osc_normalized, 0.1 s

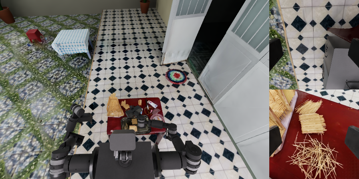R 551 -9 76, 67 37 -64, 49 -87 1, 84. L 372 412 127, -3 -1 -100, 4 -100 1, 86. Camera -92 -48 1234, 62 -2 -79, -3 -100 0

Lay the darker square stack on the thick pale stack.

[0.115, 0.046, -0.042, 0.005, -0.019, 0.068, -0.97, 0.000, 0.000, 0.000, 0.000, 0.000, 0.000, -1.00]
